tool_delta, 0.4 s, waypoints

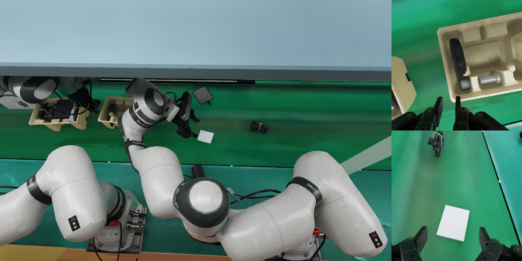R -17 854 449, 65 75 -13, -12 -7 -99, 77. L -458 773 501, 3 100 4, 95 -1 -30, 23. Camera 931, -2 89 46, 100 3 0

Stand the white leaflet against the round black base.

R490494503490517521499 L463486508485505519501
